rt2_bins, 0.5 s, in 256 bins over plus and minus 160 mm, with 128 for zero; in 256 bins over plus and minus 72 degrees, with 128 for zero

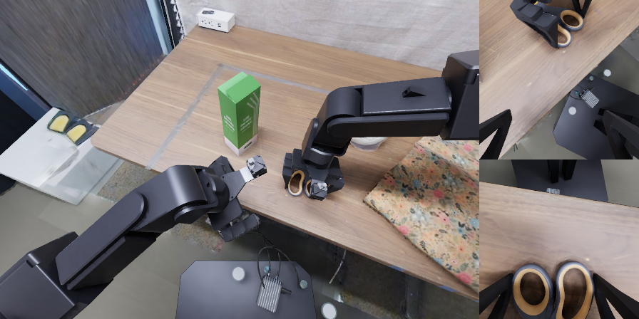R 417 -133 16, -33 10 -94, 24 97 2, 85. L 367 20 83, 24 -53 -81, -91 -41 0, 99. Base. Camera 215 26 510, 50 0 -87, 0 -100 0

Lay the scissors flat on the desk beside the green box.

0 127 129 126 128 129 128 12 129 129 129 128 128 128 104 128 128 128
